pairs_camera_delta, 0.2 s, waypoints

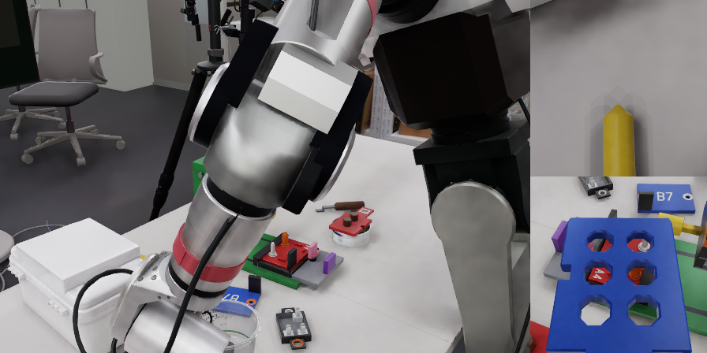R 108 -72 1178, -22 84 -50, -96 -10 25, 30. L -161 299 758, -24 53 82, 92 -16 37, 35. Camera 590, 0 -92 -39

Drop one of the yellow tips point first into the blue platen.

R: position x=+0 y=+0 z=+0 grip=-12 | L: position x=+1 y=+1 z=+3 rotation rx=+0.3 ry=+0.0 rz=+0.3 grip=-28
